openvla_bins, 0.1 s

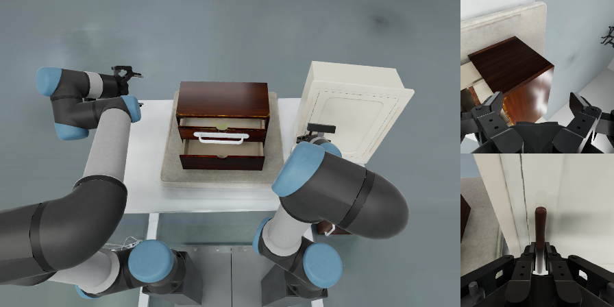R 321 -62 1094, 8 -26 96, 99 11 -5, 11. L -312 -218 939, 58 -10 81, 3 -99 -14, 85. Camera 1050, 1 -53 -85

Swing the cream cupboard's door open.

128 132 125 128 125 124 0 128 128 128 128 128 128 255
